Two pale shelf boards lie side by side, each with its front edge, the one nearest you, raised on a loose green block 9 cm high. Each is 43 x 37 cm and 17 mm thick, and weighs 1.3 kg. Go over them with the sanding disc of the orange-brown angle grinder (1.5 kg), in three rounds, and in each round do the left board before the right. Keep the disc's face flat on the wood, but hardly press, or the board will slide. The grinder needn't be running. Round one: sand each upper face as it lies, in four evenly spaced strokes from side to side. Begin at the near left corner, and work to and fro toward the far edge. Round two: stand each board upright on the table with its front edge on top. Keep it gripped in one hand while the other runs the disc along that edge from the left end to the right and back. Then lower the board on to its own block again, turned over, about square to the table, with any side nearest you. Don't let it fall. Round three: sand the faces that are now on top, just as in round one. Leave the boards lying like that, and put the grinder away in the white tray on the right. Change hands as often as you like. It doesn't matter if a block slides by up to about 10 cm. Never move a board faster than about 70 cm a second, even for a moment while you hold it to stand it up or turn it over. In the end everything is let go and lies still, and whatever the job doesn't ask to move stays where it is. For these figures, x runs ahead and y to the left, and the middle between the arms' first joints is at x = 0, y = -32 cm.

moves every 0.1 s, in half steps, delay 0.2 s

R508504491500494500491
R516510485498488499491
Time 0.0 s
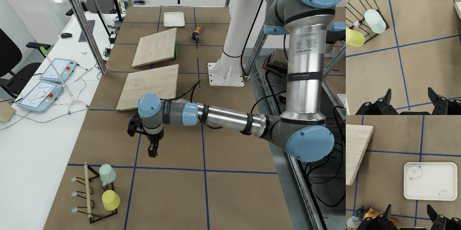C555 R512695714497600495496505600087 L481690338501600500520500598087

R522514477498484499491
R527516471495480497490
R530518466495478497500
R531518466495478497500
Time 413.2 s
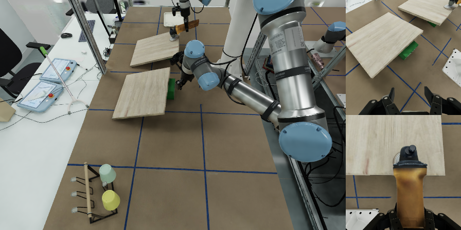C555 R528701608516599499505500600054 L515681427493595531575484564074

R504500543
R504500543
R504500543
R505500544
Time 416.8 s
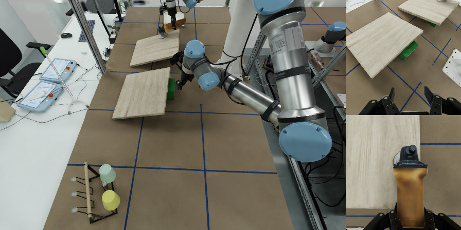C555 R503709627517599499505500600054 L515681427493595531575484564074

R498502451
R497502449
R499502448
R499502456
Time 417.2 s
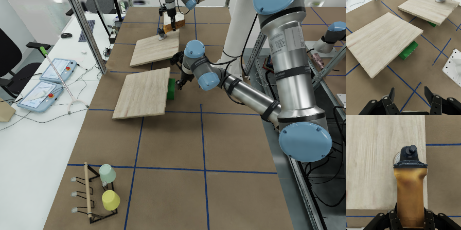C555 R502709622517599499505500600054 L515681427493595531575484564074

R499502456
R499502456
R499502454
R498502451
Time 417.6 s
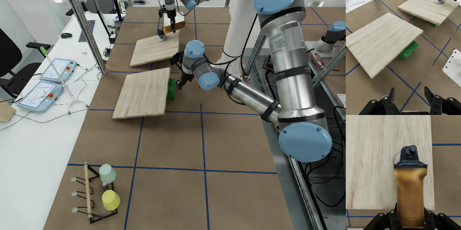C555 R502709616517599499505500600054 L515681427493595531575484564074

R500502450
R499500448
R499500448
R499500448
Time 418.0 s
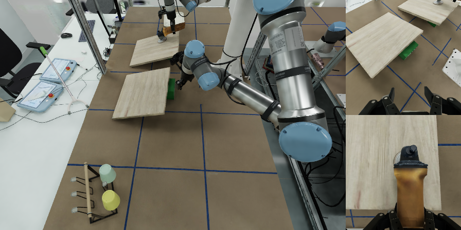C555 R501709611517599499505500600054 L515681427493595531575484564074

R499502456
R499502456
R499502456
R499502454
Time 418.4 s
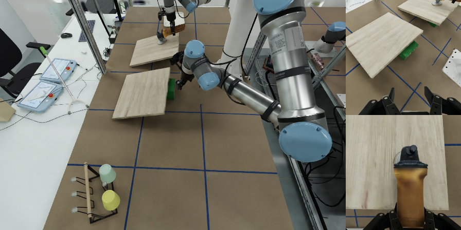C555 R501709605517599499505500600054 L515681427493595531575484564074

R498502451
R500502450
R499502448
R499500448
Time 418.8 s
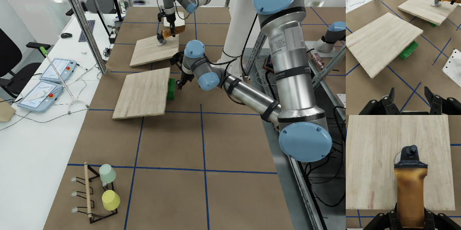C555 R501709600517599499505500600054 L515681427493595531575484564074

R499500448
R499500456
R499502456
R499502456
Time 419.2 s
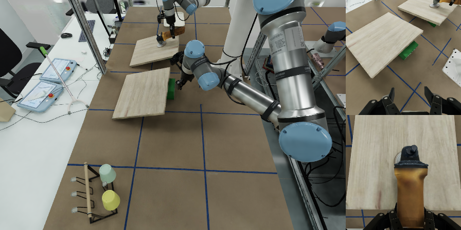C555 R500709594517599499505500600054 L515681427493595531575484564074

R498502452
R500502450
R499500448499500498490
R499500448
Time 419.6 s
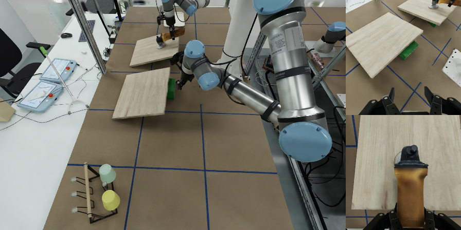C555 R500709589517599500505500600055 L515681427493595531575484564074

R499500448
R499500448
R501502456
R501502456
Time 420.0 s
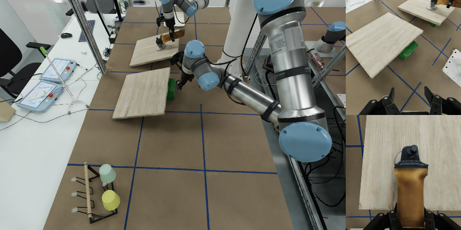C555 R500709583517599499505500600055 L515681427493595531575484564074

R501502454
R500502452
R499500448
R499500448
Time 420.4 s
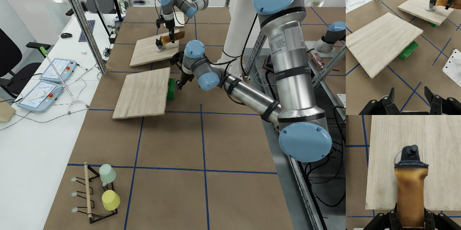C555 R499709578517598499505500600055 L515681427493595531575484564074

R499500448
R499500448
R499500448
R499500456
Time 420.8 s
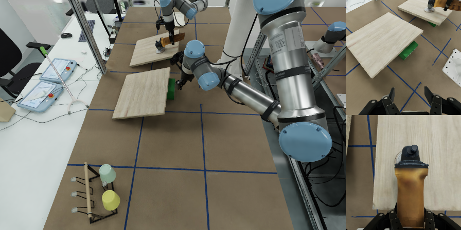C555 R499709572517598499505500600055 L515681427493595531575484564074

R501502454
R501502454
R500502452
R499500448
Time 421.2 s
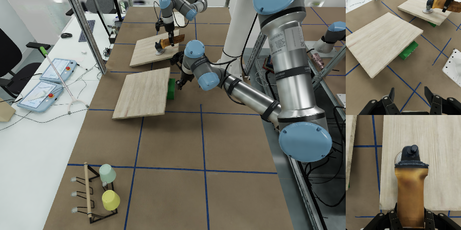C555 R499709567517598499505500600055 L515681427493595531575484564074

R499500448
R498500446
R500500446
R500500446
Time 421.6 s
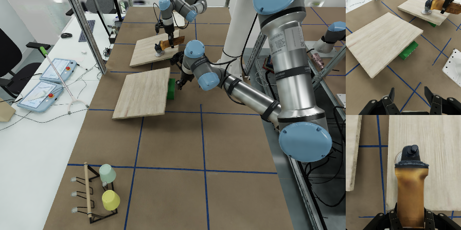C555 R498709562517598499505500600055 L515681427493595531575484564074

R501500454
R490504467
R479506479
R467510489
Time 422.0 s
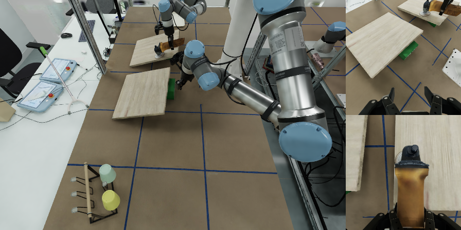C555 R498709556517598499505500600055 L515681427493595531575484564074

R461512495
R454512499
R452512500
R460510499
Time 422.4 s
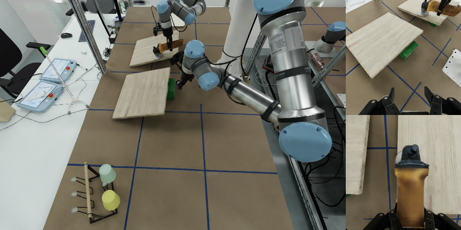C555 R494710555518598499505500600055 L515681427493595531575484564074

R460510499
R460510499
R456512501
R454512501
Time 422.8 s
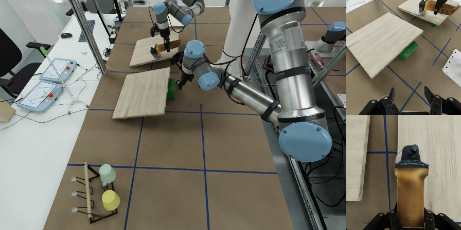C555 R489712555518598499505500600055 L515681427493595531575484564074

R454512501
R456512501
R461510501
R463510501
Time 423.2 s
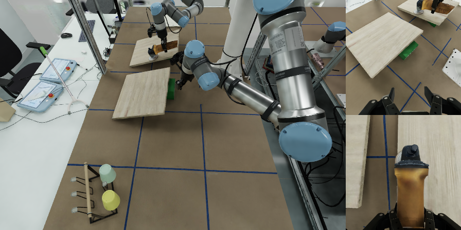C555 R484713556518598499505500600055 L515681427493595531575484564074

R466508500
R471508500
R473506500
R475506499
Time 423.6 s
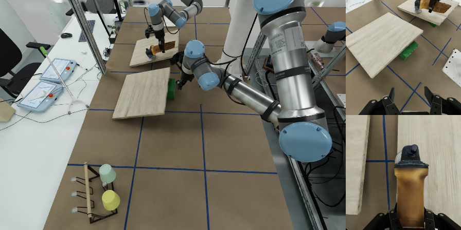C555 R479715556518598499505500600055 L515681427493595531575484564074

R477506499
R479504500
R483504499
R483504499
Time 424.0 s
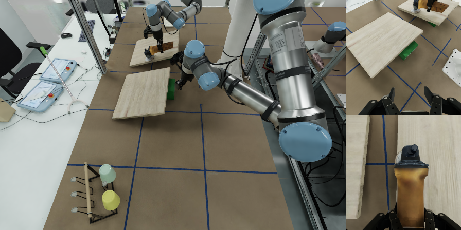C555 R477715556518598499505500600055 L515681427493595531575484564074

R485502498
R487502498
R489502497
R489502499
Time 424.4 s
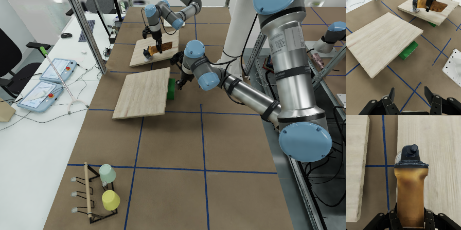C555 R475716556518598499505500600055 L515681427493595531575484564074

R491502498
R491502498
R491500498
R491500498
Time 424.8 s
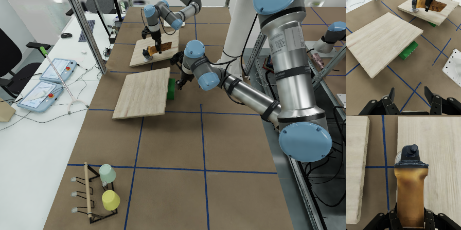C555 R474716556518598499505500600055 L515681427493595531575484564074

R491500498
R491500498
R491500498
R491502498
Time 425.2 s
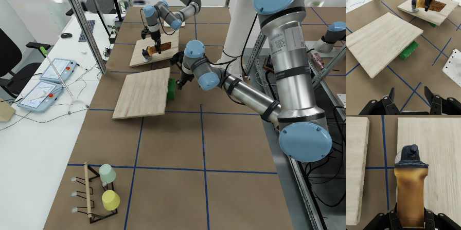C555 R473717556518598499505500600055 L515681427493595531575484564074

R491502498
R491500498
R493500498
R495500497
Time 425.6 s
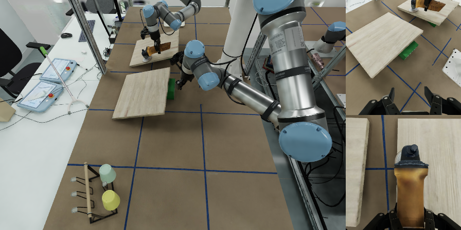C555 R472717556518598499505500600055 L515681427493595531575484564074

hold
hold
hold
hold
